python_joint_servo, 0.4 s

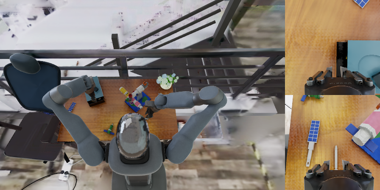R joints 61 52 -114 120 76 -26 -15, 345 -72 89, 3 34 -94, 100 -5 1, 31. L joints -65 -57 138 -83 109 -21 -43, 501 360 77, 0 -1 -100, 94 34 -1, 21. Camera -157 -35 1370, 48 -1 -88, -2 -100 0
right.servo_j([1.071, 0.903, -1.997, 2.102, 1.323, -0.450, -0.259])
right.gripper.move(0.031)
left.servo_j([-1.140, -0.993, 2.415, -1.451, 1.904, -0.362, -0.748])
left.gripper.move(0.021)

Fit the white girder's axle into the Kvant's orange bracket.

right.servo_j([1.023, 0.970, -2.022, 2.071, 1.353, -0.398, -0.196])
right.gripper.move(0.030)
